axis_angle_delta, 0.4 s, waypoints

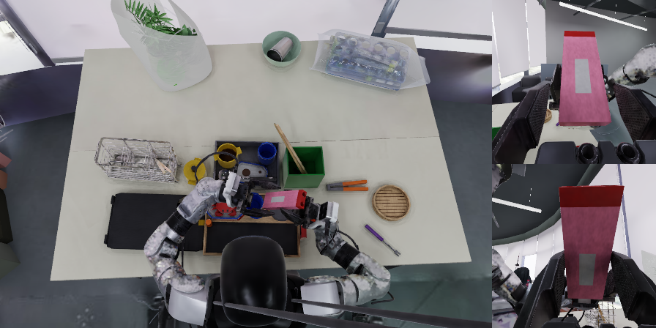R 217 -82 250, 20 69 70, 96 -27 -1, 40. L 223 -53 240, -26 -92 28, -96 28 3, 61. Camera -26 20 1103, 37 -1 -93, -3 -100 0

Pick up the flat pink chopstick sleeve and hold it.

right position: 0.0 0.0 0.0; gripper: 0.0
left position: -0.1 -0.2 0.1; rotation: 0.25 -0.96 0.12 1.0; gripper: 0.0
